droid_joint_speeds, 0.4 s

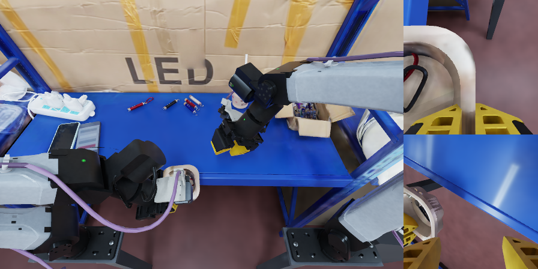R joints 36 92 63 -50 -28 21, 210 -61 100, -13 49 -86, 28 -82 -51, 49. L joints -64 61 26 -24 9 22, 86 75 51, 8 -53 -85, -100 -5 -6, 5. Camera -89 -7 542, 63 2 -78, 1 -100 -2

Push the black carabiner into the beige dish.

[-0.32, -0.22, 0.02, -0.36, 0.19, -0.36, 0.30, 0.38, 0.14, 0.27, -0.21, 0.16, 0.35, 1.00]
